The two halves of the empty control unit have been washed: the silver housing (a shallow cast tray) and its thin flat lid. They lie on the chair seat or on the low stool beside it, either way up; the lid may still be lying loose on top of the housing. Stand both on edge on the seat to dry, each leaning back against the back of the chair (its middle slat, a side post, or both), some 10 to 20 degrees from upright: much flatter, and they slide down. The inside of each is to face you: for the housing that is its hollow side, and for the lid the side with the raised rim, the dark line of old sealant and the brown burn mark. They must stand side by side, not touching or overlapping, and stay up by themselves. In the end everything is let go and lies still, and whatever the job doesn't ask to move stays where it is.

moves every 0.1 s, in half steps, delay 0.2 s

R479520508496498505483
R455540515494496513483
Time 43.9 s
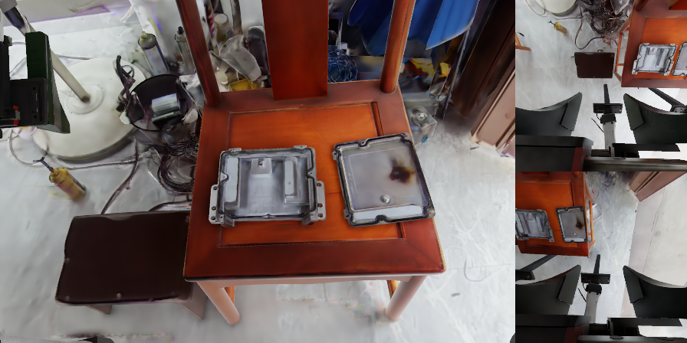C560 R577595327497589545600500506087 L419595327500589546600499500087

R437556519490494518489
R429556523491496520482
R426552526493498523482
R425554530492498525489
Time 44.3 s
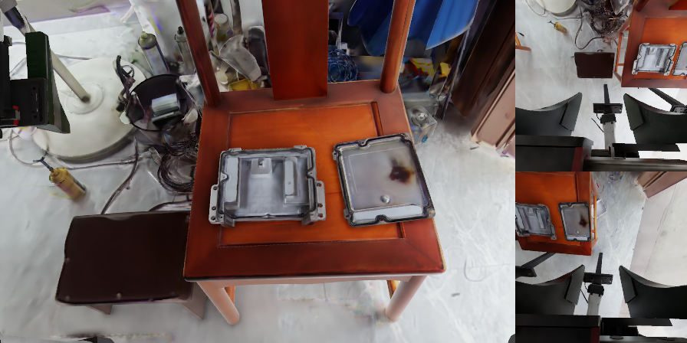C560 R570603328491592539599505510064 L419595327500589546600499500087

R425558530490500524482
R423560530488500523483
R423560530488500523490
R421558529486500525482
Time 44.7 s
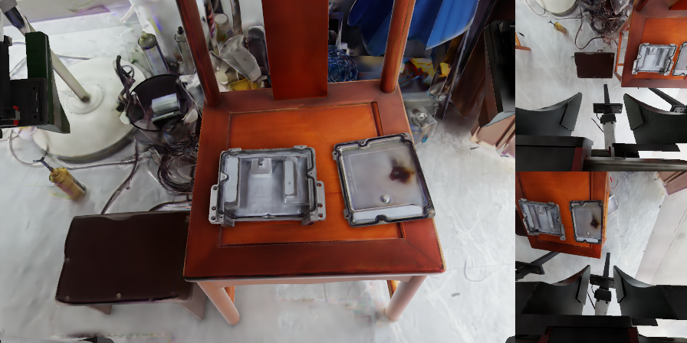C560 R560612332482593534598514512037 L419595327500589546600499500087

R422558527484500524482
R420558524484500524489
R419560522482500522486
R420560520481500521486
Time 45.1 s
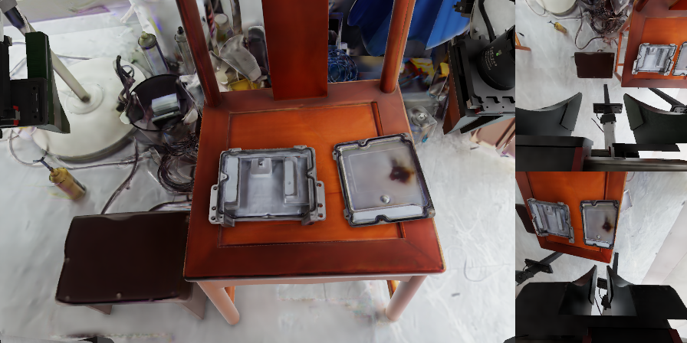C560 R549622336474593526596524512019 L419595327500589546600499500087

R422560521481500521494
R422562519479500520496
R421562516479500520500
R420560514477500520500
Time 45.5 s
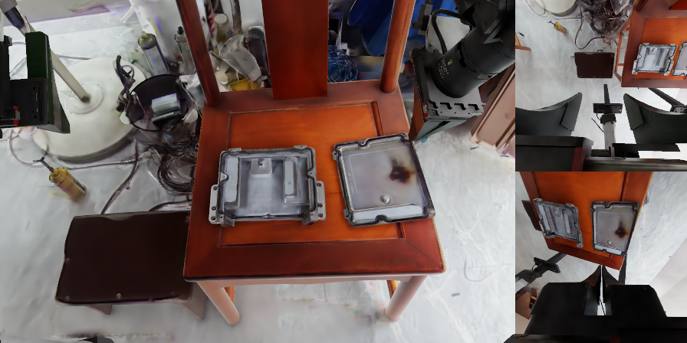C560 R539631340467593518594532512000 L419595327500589546600499500087

R420558514477500518500
R419554516475500517500
R422546521477500518500
R426544520482502517500
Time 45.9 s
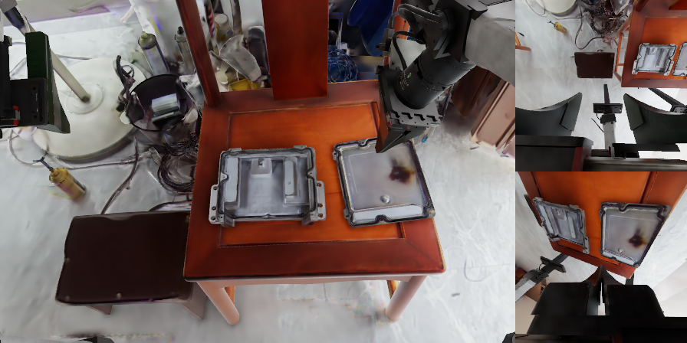C560 R529641342462592508592537510000 L419595327500589546600499500087

R437540513483502513500
R445536507484502511500
R453528508486502510500
R465524503491502510500
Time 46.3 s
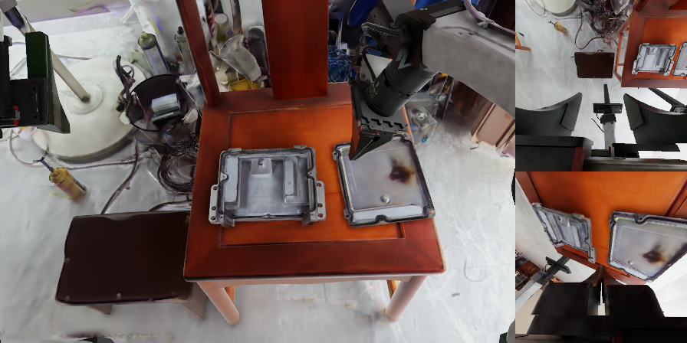C560 R520652345458591499590542507000 L419595327500589546600499500087

R473520500493502508500
R478518495494502506500
R482524490492502506500
R484530484488502504500
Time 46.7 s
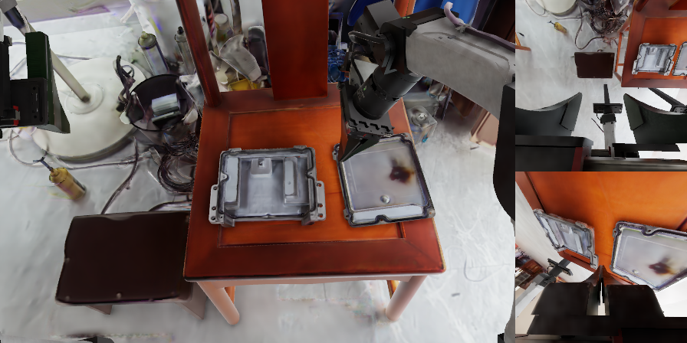C560 R517654348456590500589544507000 L419595327500589546600499500087

R485532480486500504500
R485532480486500504500
R485528480488500504500
R488522479489500503500
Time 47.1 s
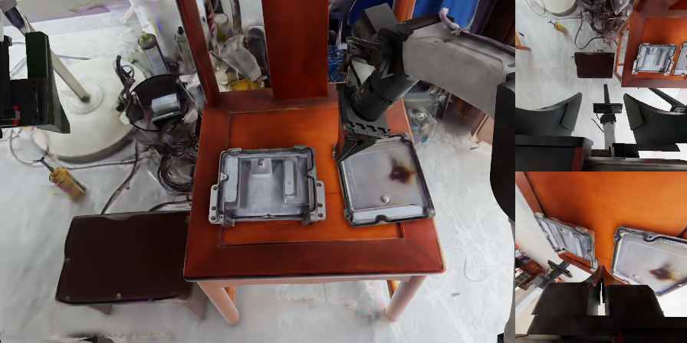C560 R516657348455589500589545507000 L419595327500589546600499500087

R489516482489502503500
R489514482489502503500
R492514480487502502500
R492514479487500502500
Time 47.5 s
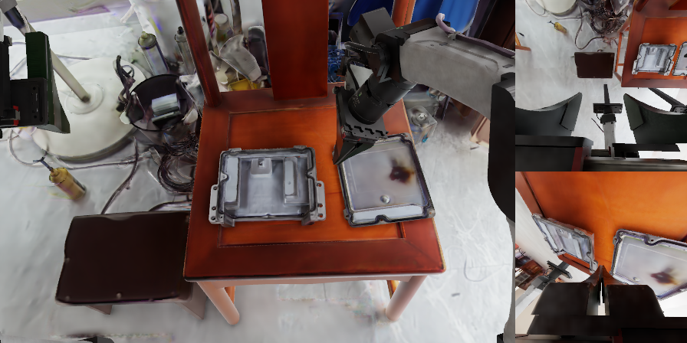C560 R515658348455589501589545507000 L419595327500589546600499500087

R492512479487500502500
R492512479489500503500
R495506484491500501500
R497502489494500500500
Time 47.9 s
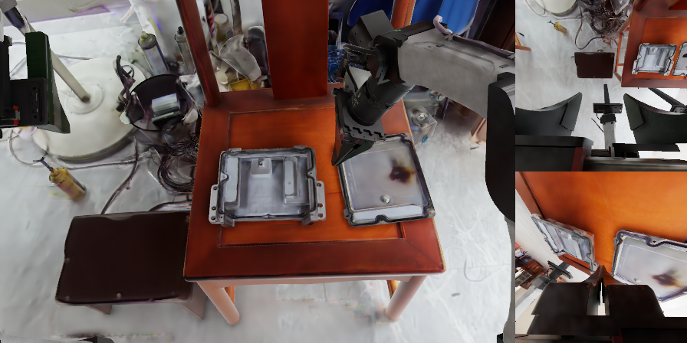C560 R514660347454589499589546506000 L419595327500589546600499500087

R499498496
R501498496
R503496497
R503496499
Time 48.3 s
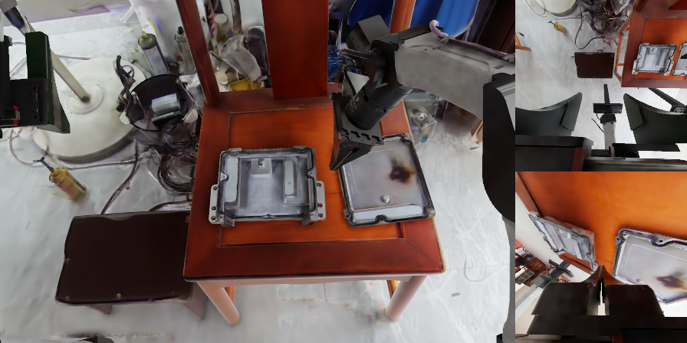C560 R514660346454589497588546505000 L419595327500589546600499500087

R502496501
R501496503
R501496504
R500496506
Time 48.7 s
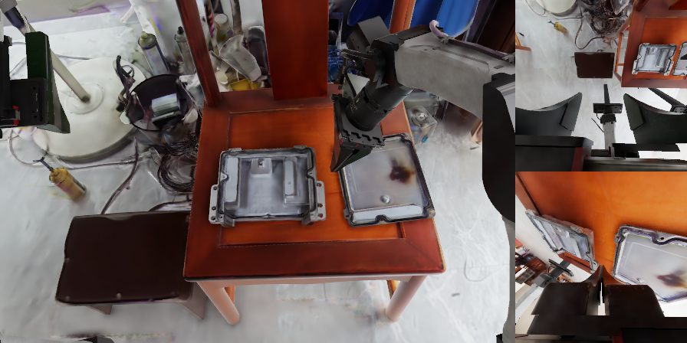C560 R514660345454589496589546504000 L419595327500589546600499500087

R498496506
R499498504
hold
hold
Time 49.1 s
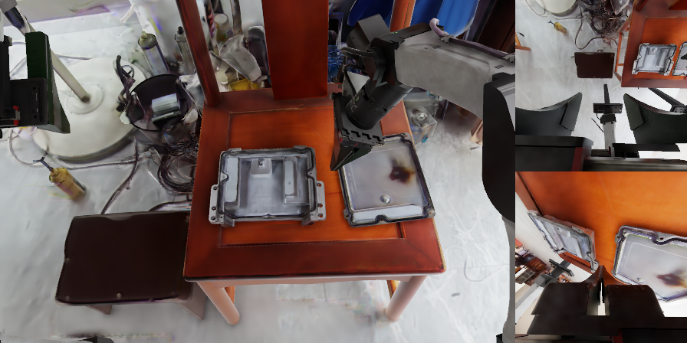C560 R514660346454589496589546504000 L419595327500589546600499500087

hold
R501512498
R499524497
R497536495
R497546495
R497550495
R496548499
R508536502506502502500
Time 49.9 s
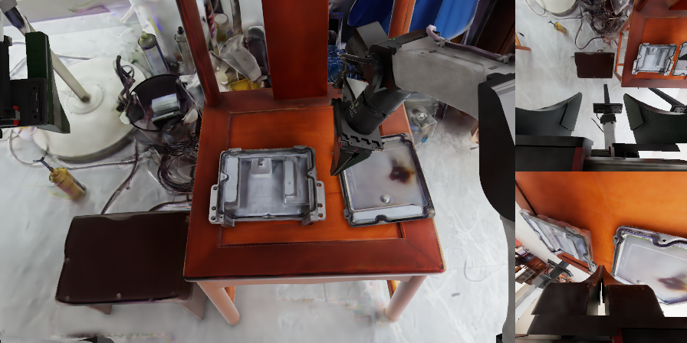C560 R514664344455589494589546504000 L419595327500589546600499500087

R522526505506502502500
R531518508506502502500
R537510510506500502500
R545506511508500502500
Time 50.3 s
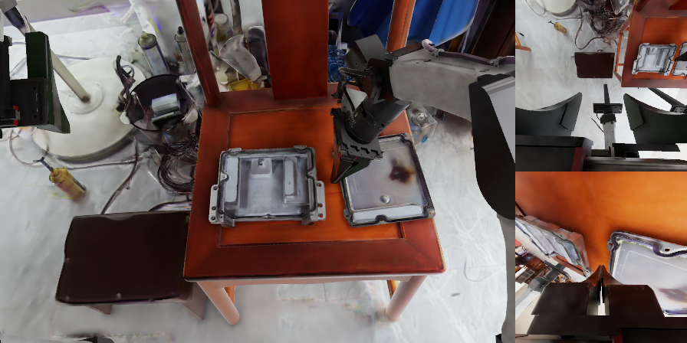C560 R515668343455589494589546503000 L419595327500589546600499500087

R546506509508498502500
R545504504505496504500
R549504505506496500500
R539504502507496498500
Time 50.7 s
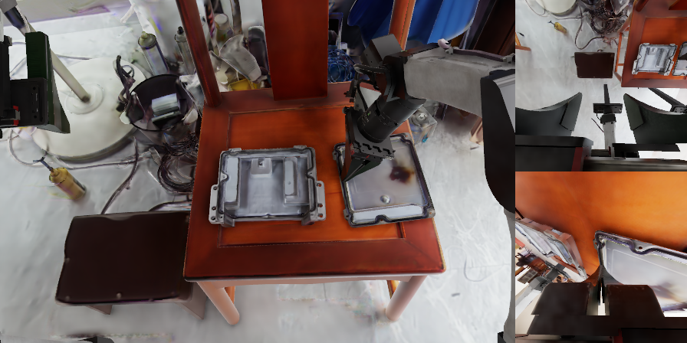C560 R520668345453588495588547502000 L419595327500589546600499500087

R527504496505496497500
R514478490503496499500
R509454492
R527434494504498506500
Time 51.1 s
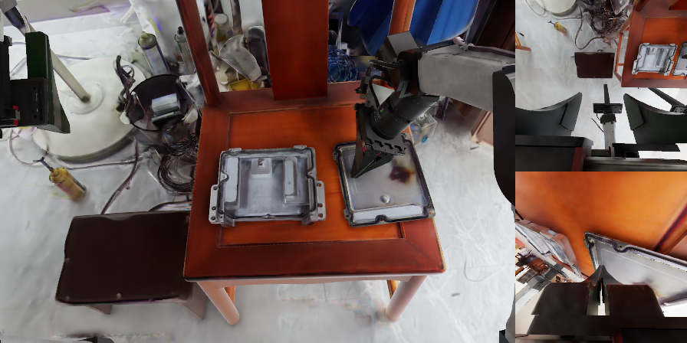C560 R524669347453588496588548502000 L419595327500589546600499500087

R547416503510500516500
R571418508514504528500
R587426512518506535500
R583442504518504535500
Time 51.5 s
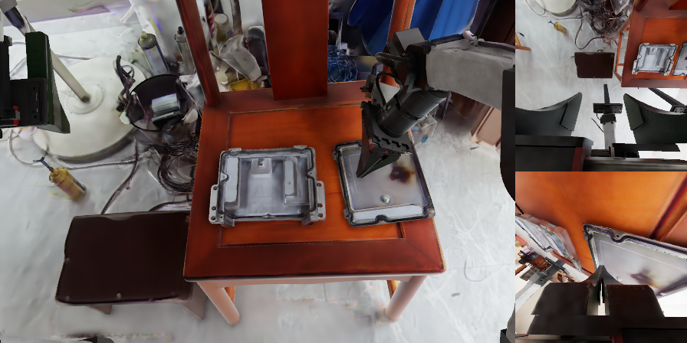C560 R530663346449586496586551500000 L419595327500589546600499500087

R576458491515502539514
R572462486514500540506
R568462486515500539500
R571474483514500540511
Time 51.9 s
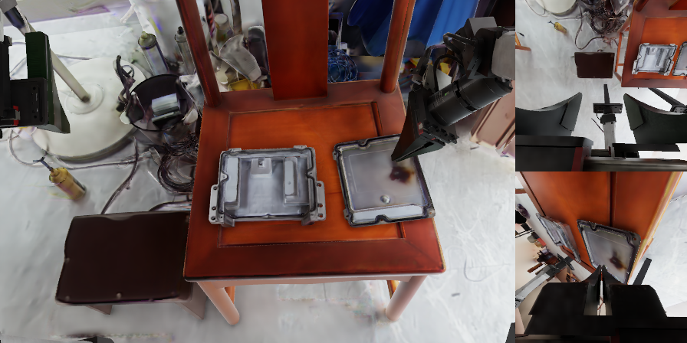C560 R545659350435576505576565497009 L419595327500589546600499500087

R570486479514500542517
R568496478512500542511
R570500479512500542517
R569494481514500540517
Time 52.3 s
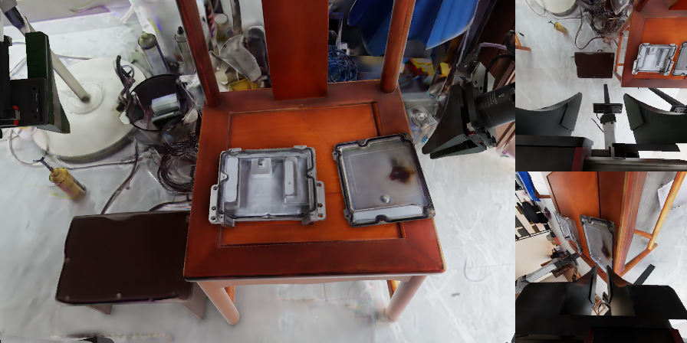C560 R559657349423563512563578497019 L419595327500589546600499500087

R557490481513500538510
R537500478512502535500
R518508477508500532500
R509514480508502528500
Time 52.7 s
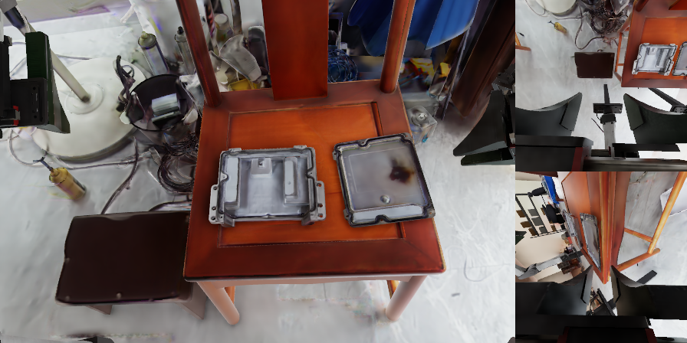C560 R571660348415549517550587500035 L419595327500589546600499500087

R502504486506500521500
R494500492504502514500
R489498494503502509500
R487502496502502507500
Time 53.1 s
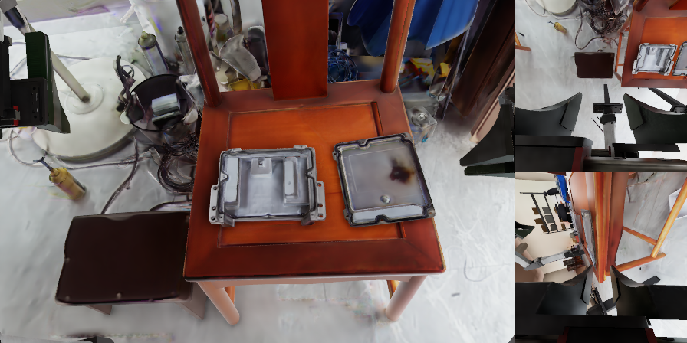C560 R572664346410541517542591503035 L419595327500589546600499500087

R485508493500502506500
R486514491500502506500
R484516492500502506500
R481516494498502506500
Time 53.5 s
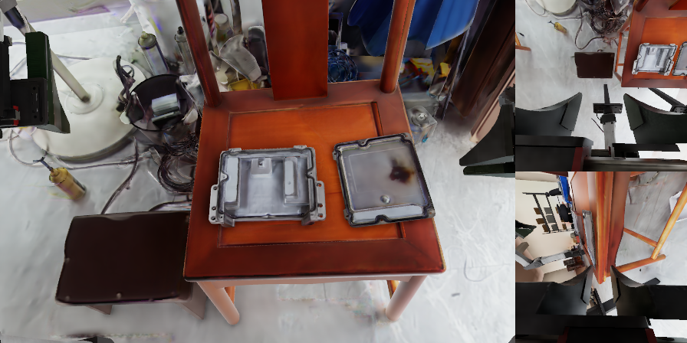C560 R572664346410540518541591503035 L419595327500589546600499500087

R482514492498502506500
R485510493498502506500
R490506492496504505500
R492504493496504505500
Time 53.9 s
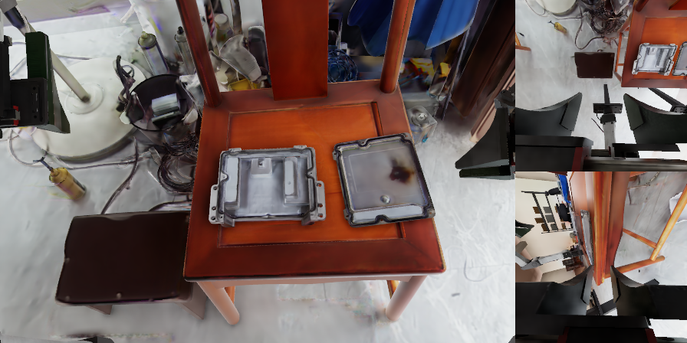C560 R571666346410540518541591505035 L419595327500589546600499500087

R490502492496504507500
R490500492496502507500
R491500495498502506500
R495500496
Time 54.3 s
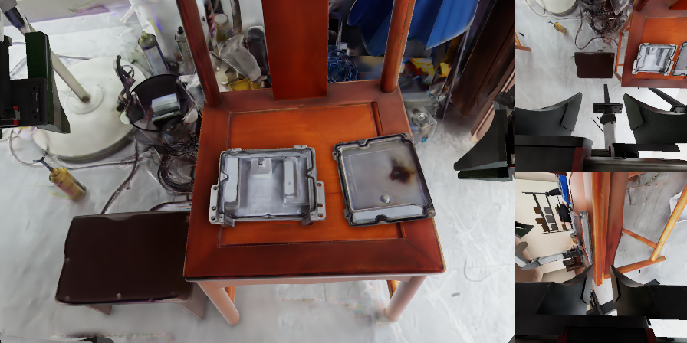C560 R570667345410539519540591504035 L419595327500589546600499500087

R497500497
hold
hold
hold
